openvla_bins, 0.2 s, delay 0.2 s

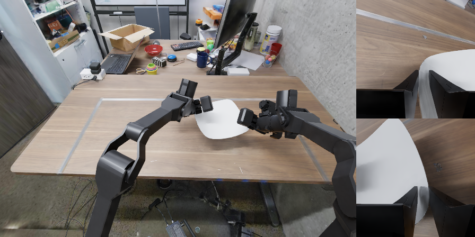R 291 24 693, -26 4 96, 91 34 23, 11. L 74 -44 759, 36 -5 93, 91 -23 -36, 11. Camera 632, -1 -69 -72

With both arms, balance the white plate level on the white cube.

132 132 131 128 129 129 0 133 130 133 128 128 128 2
